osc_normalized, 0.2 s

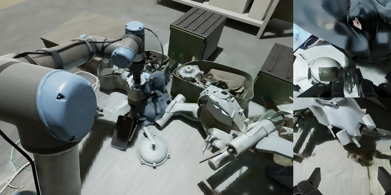R 379 -386 412, 47 2 -88, 4 -100 0, 88. L 639 437 145, 0 0 -100, -71 -70 0, 20. Camera 136 0 822, 52 39 -76, 60 -80 1

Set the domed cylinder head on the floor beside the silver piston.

[0.000, 0.000, 0.000, 0.000, 0.000, 0.000, -1.00, -0.002, -0.001, 0.058, -0.001, 0.002, 0.000, 1.00]
